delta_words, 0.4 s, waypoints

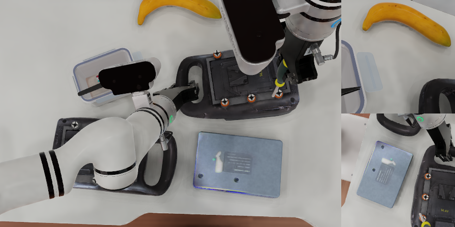R 133 536 217, 2 100 -2, -27 2 96, 20. L -25 759 268, 26 78 57, 94 -33 2, 34. Camera 800, -6 96 27, 100 7 0

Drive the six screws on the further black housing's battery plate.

R left 2 ccw 27 close 20 L right 19 up 2 near 6 cw 1 tipright 1 close 34
